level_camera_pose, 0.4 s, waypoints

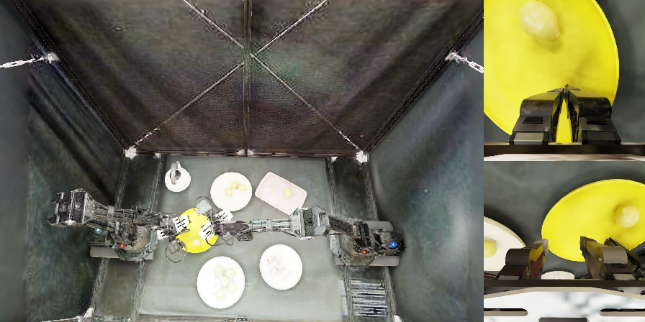R -136 1183 295, -34 88 32, -73 -4 -68, 46. L -255 1236 278, 34 94 5, -85 33 -40, 0. Camera 1252, 0 89 45, 100 0 0
R466796324466588532427496432046 L436809320534594505415533460000

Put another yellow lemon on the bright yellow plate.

R474795344490593537404501471053 L434811319531595505413530461000
